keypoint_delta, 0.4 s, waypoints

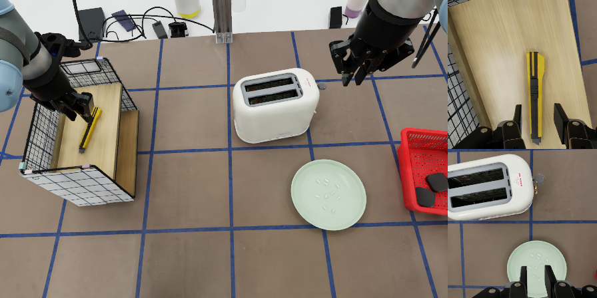R 217 450 354, -3 100 3, 100 3 3, 22. L -384 586 375, 0 100 0, 99 0 -16, 37. Camera 799, -5 90 43, 100 6 0

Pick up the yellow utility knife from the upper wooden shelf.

R500500500505500500495500500 L500546499496499502504499500
